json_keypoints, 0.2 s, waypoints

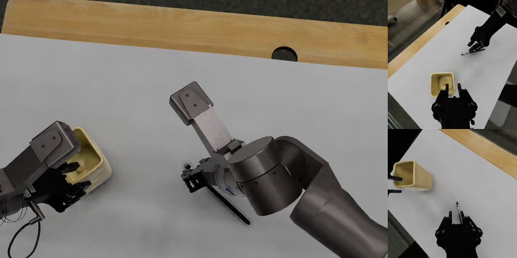R 375 -4 79, 19 36 -91, 64 -75 -16, 25. L 334 182 117, 39 -47 -79, -77 -64 0, 28. Camera 149 -23 1087, 28 3 -96, 11 -99 0
{"right": {"points": [352.1, -47.8, 188.2, 360.5, 12.6, 82.3, 389.7, -21.5, 75.0]}, "left": {"points": [287.5, 238.7, 212.1, 315.9, 166.8, 117.1, 353.0, 197.9, 117.0]}}

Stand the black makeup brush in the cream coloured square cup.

{"right": {"points": [348.0, -48.1, 174.9, 357.2, 1.6, 63.7, 393.5, -25.4, 63.8]}, "left": {"points": [258.2, 279.9, 230.3, 286.2, 207.0, 135.9, 324.3, 238.8, 135.6]}}
